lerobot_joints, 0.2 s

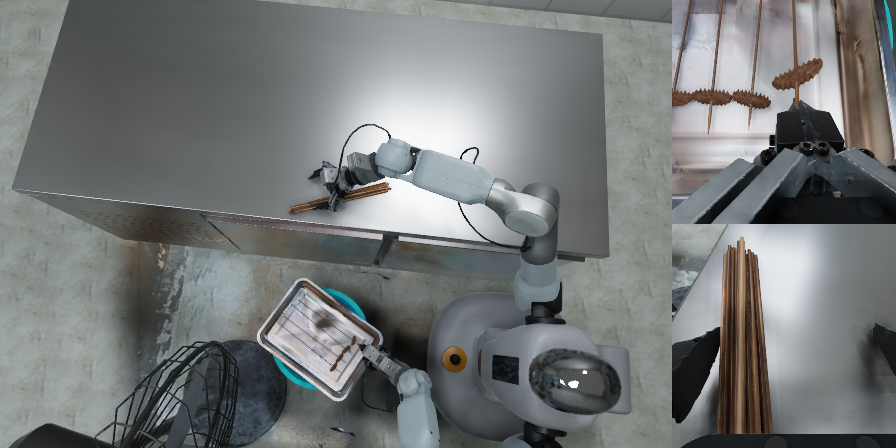R joints -83 -61 21 69 135 -24 -36, 685 -426 805, 74 20 -64, 26 -96 0, 92. L joints 127 72 -66 -117 -132 -17 -36, 479 -10 388, 57 -32 -76, -48 -88 1, 1. Camera 560 -28 2072, 3 -24 -97, -99 -12 0
{"right_j1.pos": -82.5, "right_j2.pos": -61.3, "right_j3.pos": 21.2, "right_j4.pos": 68.7, "right_j5.pos": 135.2, "right_j6.pos": -24.0, "right_j7.pos": -36.5, "right_grip.pos": 100, "left_j1.pos": 127.4, "left_j2.pos": 72.1, "left_j3.pos": -66.5, "left_j4.pos": -116.9, "left_j5.pos": -132.1, "left_j6.pos": -16.8, "left_j7.pos": -35.6, "left_grip.pos": 2}

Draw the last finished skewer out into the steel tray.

{"right_j1.pos": -82.5, "right_j2.pos": -61.3, "right_j3.pos": 21.2, "right_j4.pos": 68.7, "right_j5.pos": 135.2, "right_j6.pos": -24.0, "right_j7.pos": -36.5, "right_grip.pos": 100, "left_j1.pos": 131.1, "left_j2.pos": 73.6, "left_j3.pos": -65.2, "left_j4.pos": -113.9, "left_j5.pos": -130.8, "left_j6.pos": -18.1, "left_j7.pos": -35.3, "left_grip.pos": 0}
